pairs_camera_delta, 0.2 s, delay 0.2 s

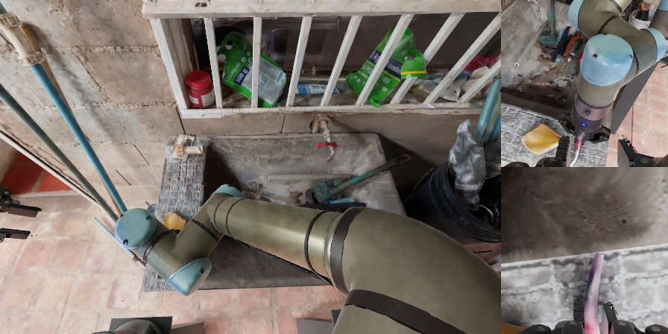R -225 278 717, -1 53 85, -10 84 -53, 17. L -398 99 416, 70 32 64, 23 74 -63, 41. Camera 773, 1 -52 -85

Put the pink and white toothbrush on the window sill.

R: position x=+2 y=-32 z=-49 rotation rx=+0.1 ry=-0.1 rz=+0.1 grip=-17 | L: position x=+0 y=+0 z=+0 rotation rx=+0.0 ry=-0.1 rz=+0.0 grip=-1
